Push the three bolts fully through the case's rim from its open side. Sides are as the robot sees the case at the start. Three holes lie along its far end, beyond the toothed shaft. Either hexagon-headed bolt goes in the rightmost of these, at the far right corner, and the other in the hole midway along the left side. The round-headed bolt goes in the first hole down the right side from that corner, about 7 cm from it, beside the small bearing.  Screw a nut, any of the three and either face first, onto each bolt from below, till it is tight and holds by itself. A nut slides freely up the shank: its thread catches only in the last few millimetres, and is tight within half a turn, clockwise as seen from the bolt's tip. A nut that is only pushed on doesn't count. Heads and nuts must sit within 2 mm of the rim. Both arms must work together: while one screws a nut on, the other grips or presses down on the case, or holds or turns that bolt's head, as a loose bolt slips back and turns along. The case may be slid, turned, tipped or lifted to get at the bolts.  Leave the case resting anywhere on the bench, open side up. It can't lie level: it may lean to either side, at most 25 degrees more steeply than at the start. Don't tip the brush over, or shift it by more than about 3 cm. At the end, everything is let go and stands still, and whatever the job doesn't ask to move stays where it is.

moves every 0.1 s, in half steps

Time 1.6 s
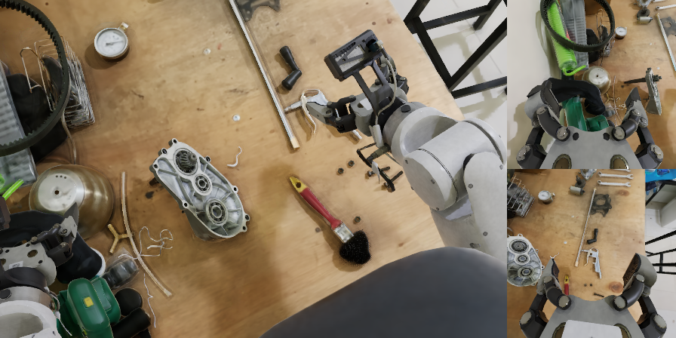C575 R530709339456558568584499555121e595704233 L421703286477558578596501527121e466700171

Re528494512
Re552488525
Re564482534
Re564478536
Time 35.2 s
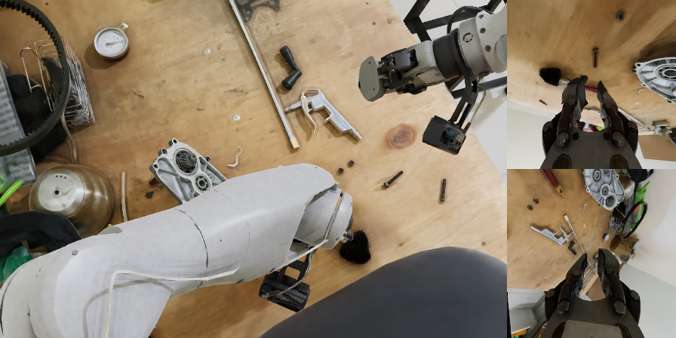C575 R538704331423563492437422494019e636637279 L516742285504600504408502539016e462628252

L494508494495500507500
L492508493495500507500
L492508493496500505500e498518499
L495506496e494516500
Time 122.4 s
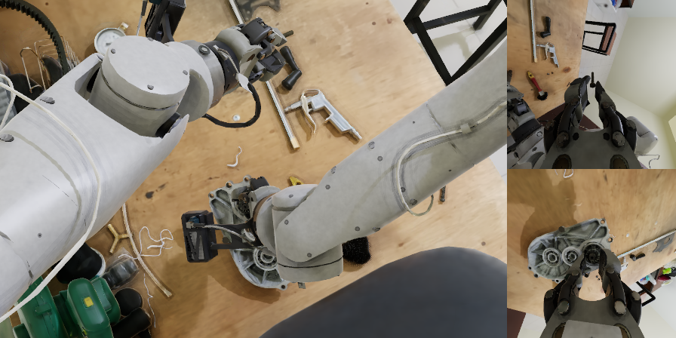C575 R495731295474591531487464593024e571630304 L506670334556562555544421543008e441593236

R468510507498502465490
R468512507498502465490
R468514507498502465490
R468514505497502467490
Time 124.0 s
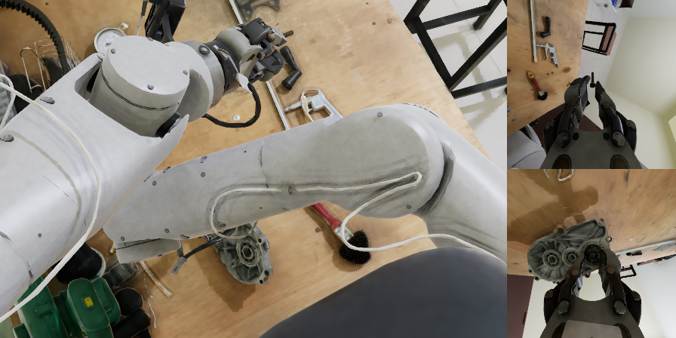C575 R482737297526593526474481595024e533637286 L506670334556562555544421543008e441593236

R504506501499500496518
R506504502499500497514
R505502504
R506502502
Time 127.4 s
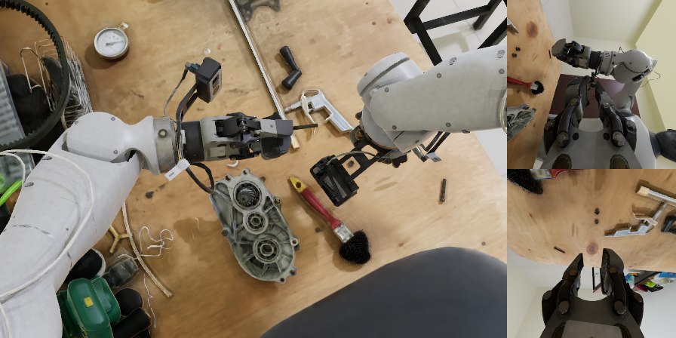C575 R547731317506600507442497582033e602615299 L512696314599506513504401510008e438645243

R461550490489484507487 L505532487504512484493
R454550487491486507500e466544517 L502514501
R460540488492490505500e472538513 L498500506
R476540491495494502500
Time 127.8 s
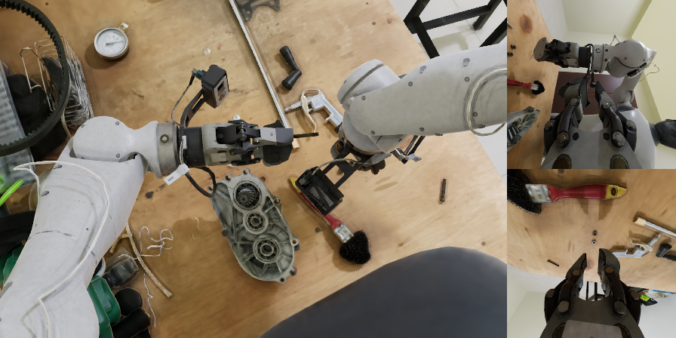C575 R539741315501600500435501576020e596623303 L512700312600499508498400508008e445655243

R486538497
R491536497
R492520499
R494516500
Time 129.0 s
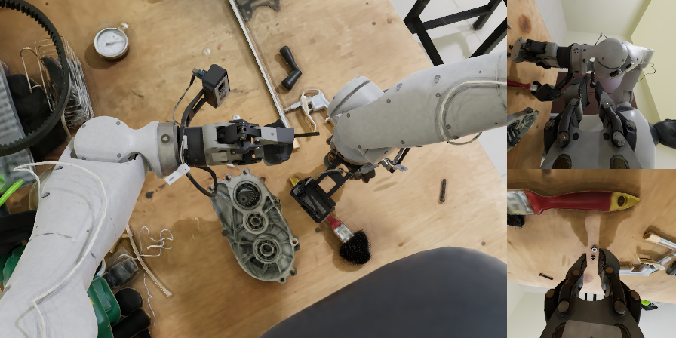C575 R538753314501600499434501575020e590631304 L512700312600498508498400508008e445656242

R495498502
R495498502
hold
hold
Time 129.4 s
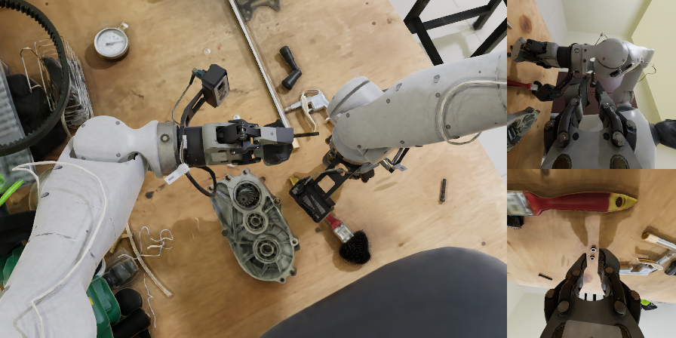C575 R538753314501600500434501575020e590631304 L512700313600499508498400508008e445656242

hold
hold
R500506500
R500512500
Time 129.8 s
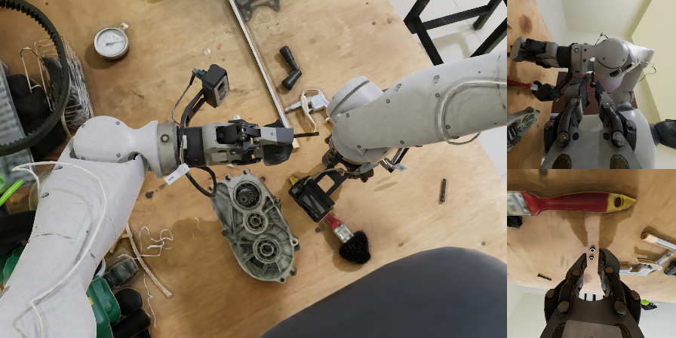C575 R538753315500600500434500575020e590631304 L512700312600499508498400508008e445656242

R501514498
R501514498
R500514500
R501514498
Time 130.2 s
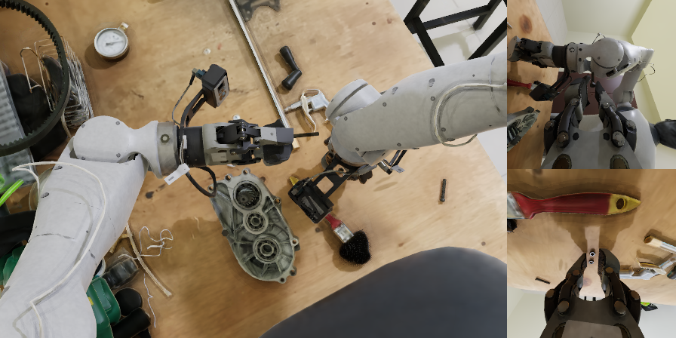C575 R538756315500600500434500575020e589633304 L512700312600499508498400508008e444656242

R501508498500500500480
R501504498500500500480
R503502499500500500490
R503502499500500500490
R503502499500500500490
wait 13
R516476502
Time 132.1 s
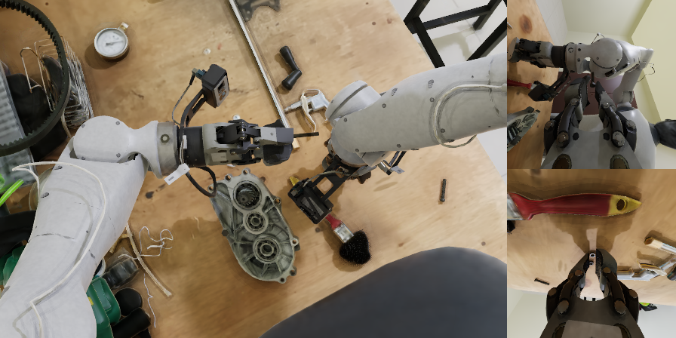C575 R538756314500600500434500575011e590632304 L512700312600499508498400508008e444656242

R530450505
R533444508
R531442507499502504490
R535436504495502507490
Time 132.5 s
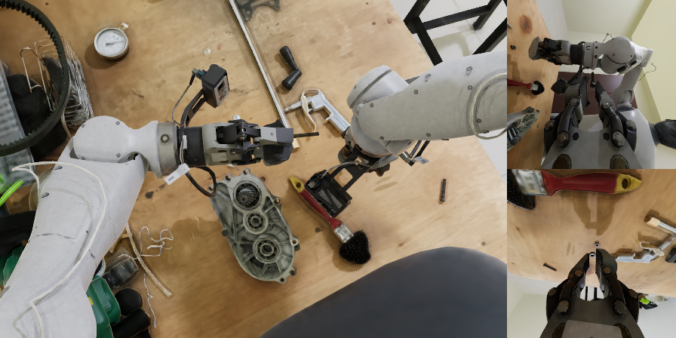C575 R544745315498600499434500575011e599626302 L512700312600499508498400508008e444656242

R526452505498502506490
R513464500495506515490
R508466490489508524490
R509464493487514531490
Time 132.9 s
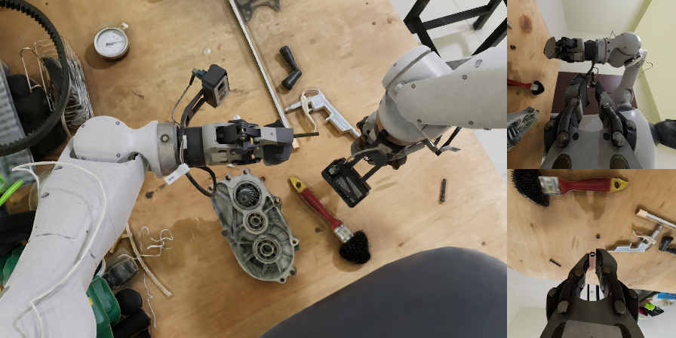C575 R545736315485599494437495578011e612623297 L512700312600499508498400508008e444656242

R505466491484514532490
R507468492484514532490 L519500482
R505468491485514535490 L541500464
R506468489485514535490 L551498448
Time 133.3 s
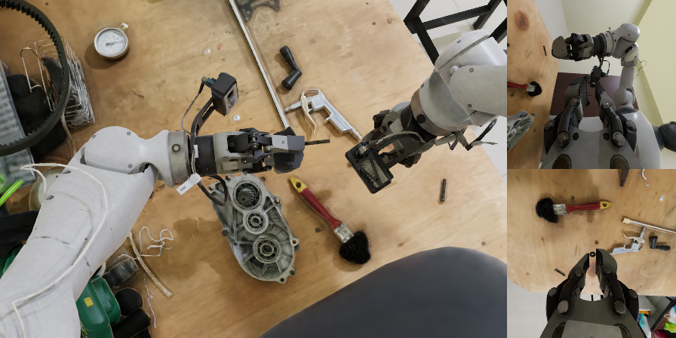C575 R545729313460590486446489584011e626627288 L517700309600499509498400508008e440654241

R506468489483514534490 L549498448e467478490
R503468491483514534490 L529498468e479492492
R505470493484514532490 L510494489
R505468493486514533490
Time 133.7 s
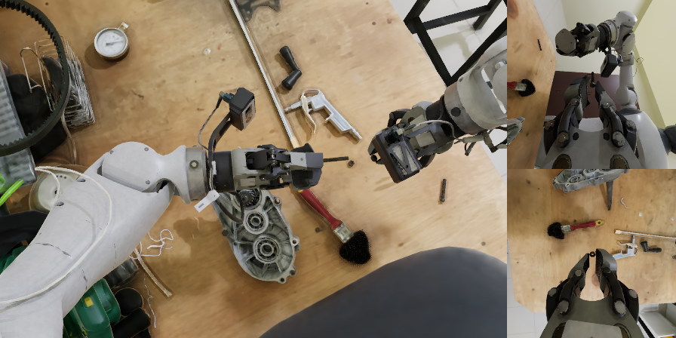C575 R545722310437575480457487589011e635632279 L522700304600499508498400508008e437651240

R506468494486514533490
R507470492483514534490
R505472491484512532490
R505474491484512532490
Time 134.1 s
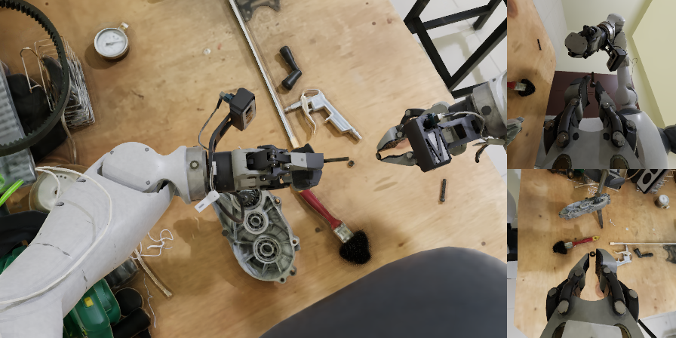C575 R545715309420557479466487593011e640635273 L522700303600499508498400508008e437651240

R505474491484512532490
R508476490482514532490
R508476490482514532490
R506476489484512532490
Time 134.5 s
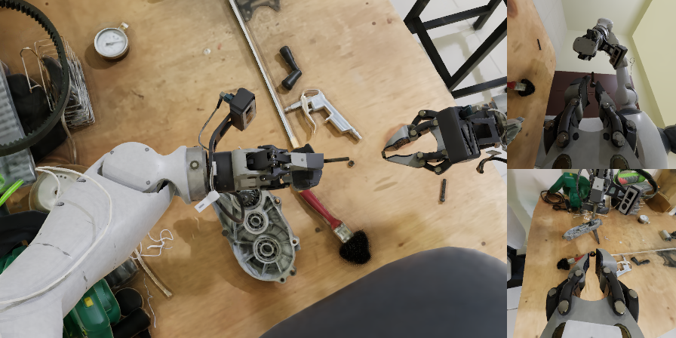C575 R545707307406529483479491597011e642637271 L522700303600499508498400508008e437651240

R506474489484512532490
R502478488483510528490
R498482489485510524490
R487486489489508519490
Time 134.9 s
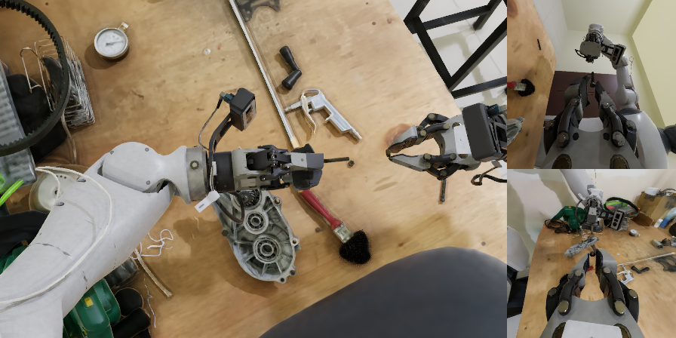C575 R544701306401507489489497599011e641638272 L522700303600499508498400508008e437651240

R481490489490504516490
R474494489492500510490
R472502490496500505490
R476500491
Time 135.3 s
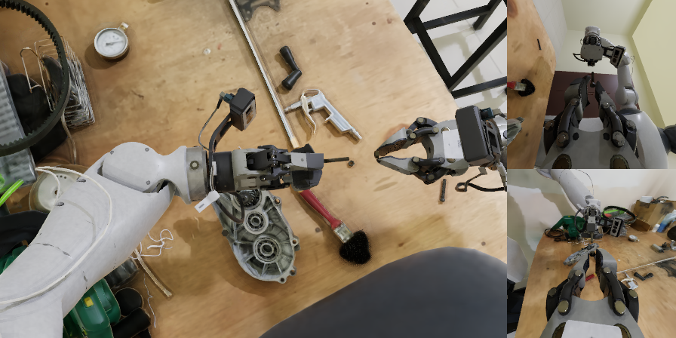C575 R540700305400500491491499600011e638637276 L522700303600499508498400508008e437651240

R481500493
R484500496
R484500496
R484500496
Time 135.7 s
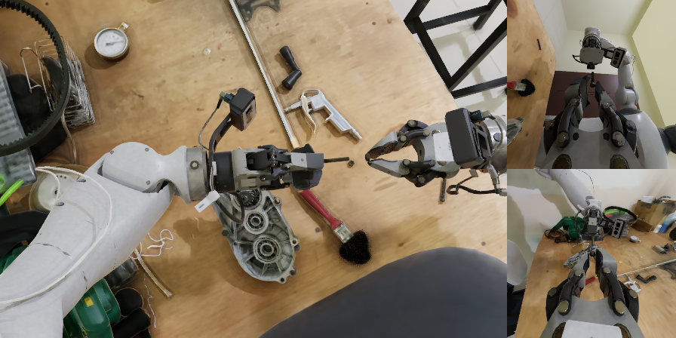C575 R537700304400500490490499600011e637637278 L522700303600499508498400508008e437651240

R484500498
R484500496
R491500497
R496500499
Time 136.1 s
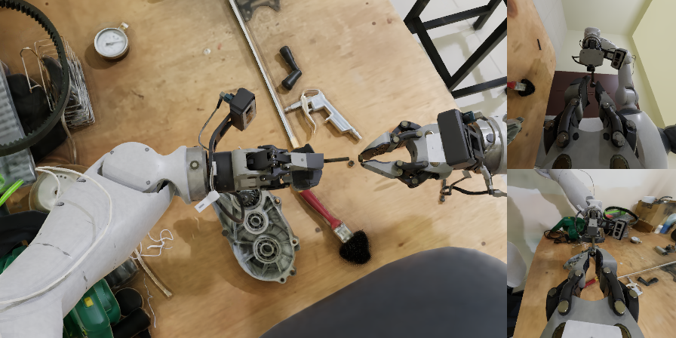C575 R535700304400500490490499600011e635637279 L522700303600499508498400508008e437651240

hold
hold
Le512476515
Le528456529
L501506496e541450534
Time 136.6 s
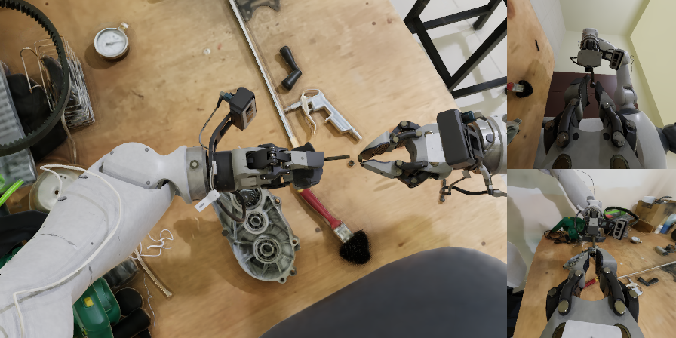C575 R534700304400500490490499600011e635637280 L522699304600497509496400509008e440647243

L499506497e547452534
L499504497504502506493e558450534
L499502497506502506493e571450534
L495506496506504506493e580456531
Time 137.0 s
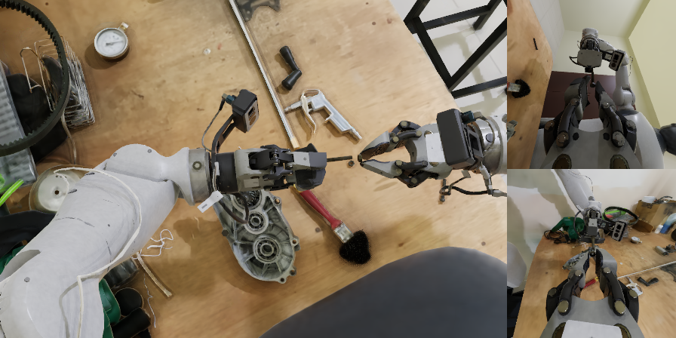C575 R534700304400500490490500600011e635637280 L523699303600497508496401511008e448641248

L492506499506502506493e589462530
L492500505507500505493
L494500506505500504493e575472523
L494498504e567478520
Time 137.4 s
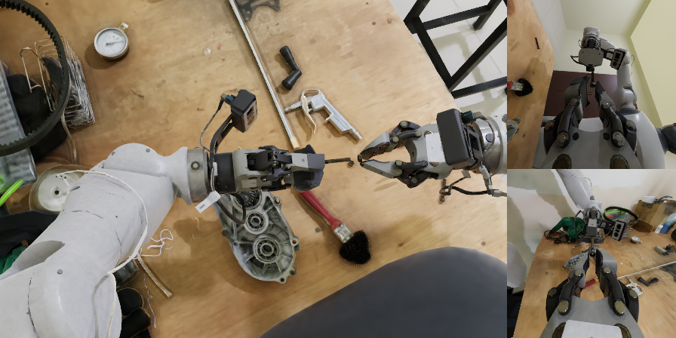C575 R534700304400500490490500600011e635637280 L523700303600497508496401510008e452639250

L497502503e554482515
L494502506505498504493
L494500504
L496496505
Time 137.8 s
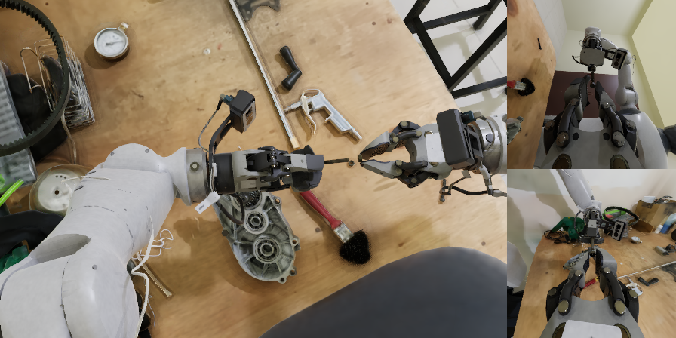C575 R534700304400500490490500600011e635637280 L522700303600499508498400509008e456638251

L499496504
L498496506
L497496508
L500496506
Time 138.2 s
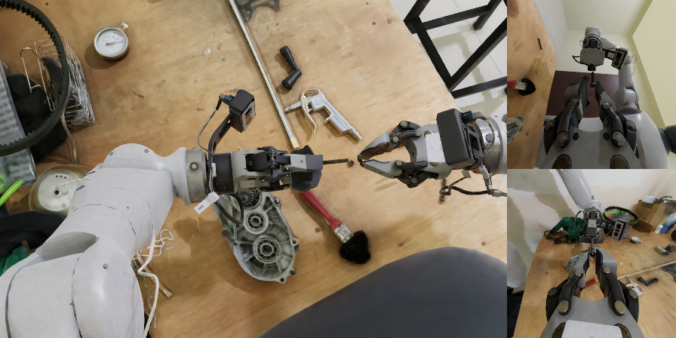C575 R534700304400500490490500600011e635637280 L522700303600499508498400508008e458637251

L501498503
hold
hold
hold
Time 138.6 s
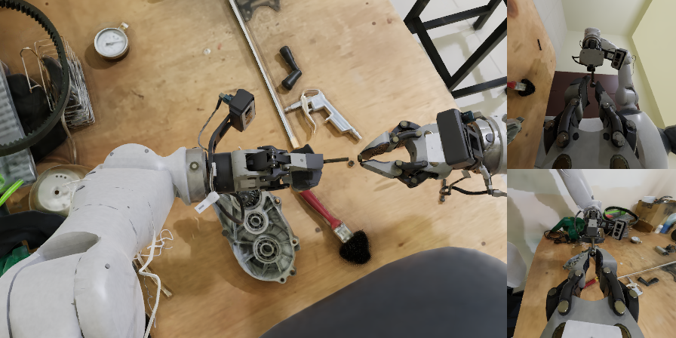C575 R534700304400500490490500600011e635637280 L522700303600499508498400508008e458637251

hold
R489500500
R483502500
R482500498501498498490
R486500497
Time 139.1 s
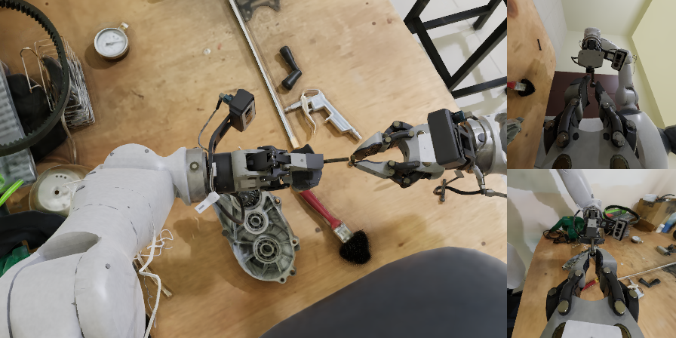C575 R532700304401501490490500599011e634637281 L522700303600498508498400508008e458637251

R488496498
R492496499
R494496498
R494496500
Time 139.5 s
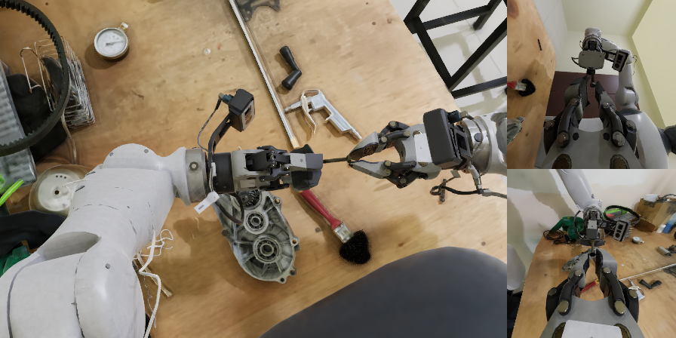C575 R531700304401501490490500599011e633637282 L522700303600499509498400508008e458637251

R495498502
R497502501
R500504500
R501502498
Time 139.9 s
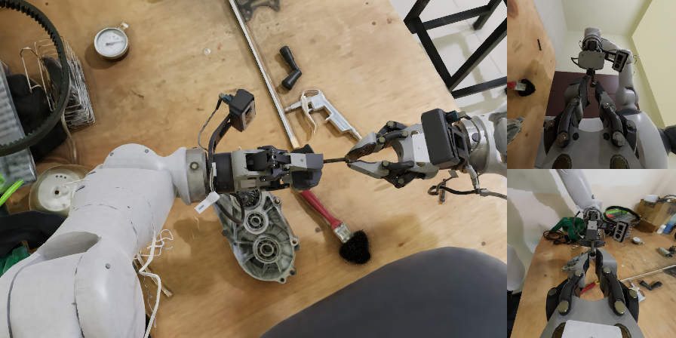C575 R530700304401501489489500599011e633637282 L522700303600499508498400508008e458637251

R499500497
hold
R497500501
hold
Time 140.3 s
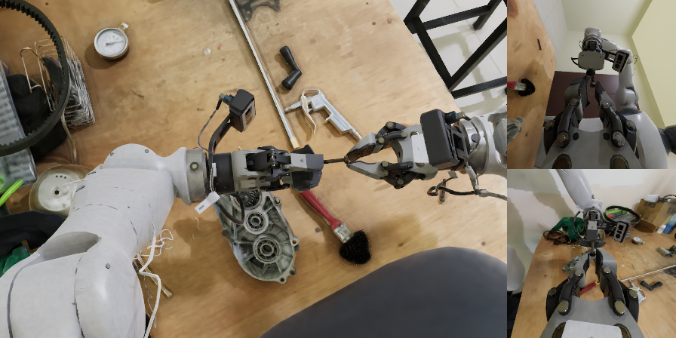C575 R530700304401501489489500599011e633637282 L522700303600499508498400508008e458637251

hold
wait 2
R496500501
R490500498
R486500497
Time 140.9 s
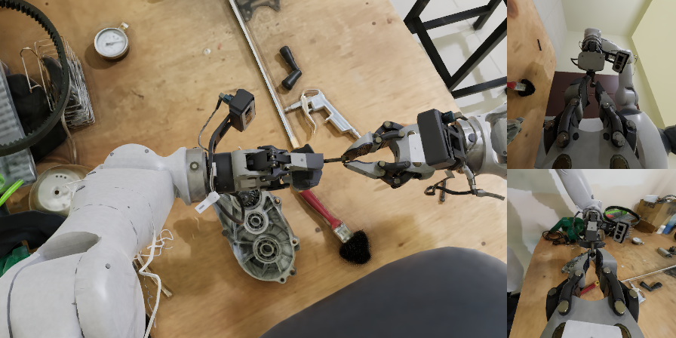C575 R528700304401501490490500599011e632637283 L522700303600498509498400508008e458637251

R492500497500498500514
hold
hold
R501500498499500502493
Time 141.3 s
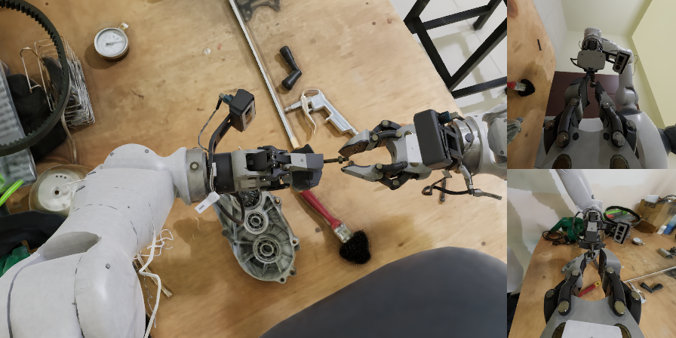C575 R528700304401501489489500599021e632637284 L522700303600498509498400508008e458637251

R501498498499500502491
R500500500500500500494
hold
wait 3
R500500500502500484500
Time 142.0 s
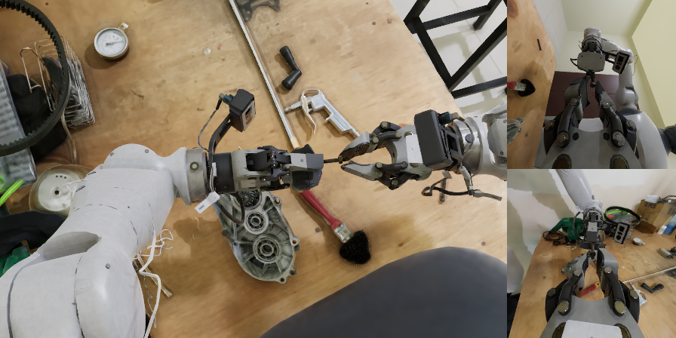C575 R528701303401504489489500599015e633637282 L522700303600498508498400508008e458637251

R500502500503500467500
R501490503505502463500
R501486504504502465500
R499484504505502468500
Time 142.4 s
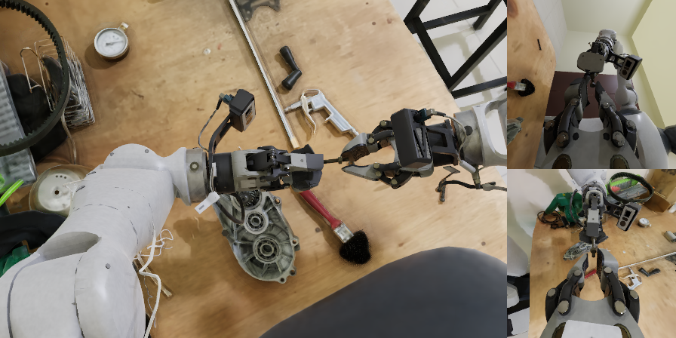C575 R528702303406532489489501599015e640636273 L522700303600498508498400508008e458637251

R499486504506500466500
R497486503506500466500
R497488503507500464500
R496490501507500464500
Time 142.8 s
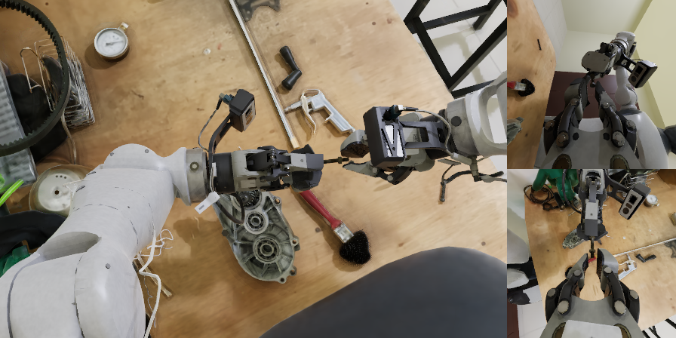C575 R529702304419557491490501599015e642636270 L522700303600498508498400508008e458637251

R496490501507498464500
R496492499505498463500
R496494499505498462500
R497496497505498462500
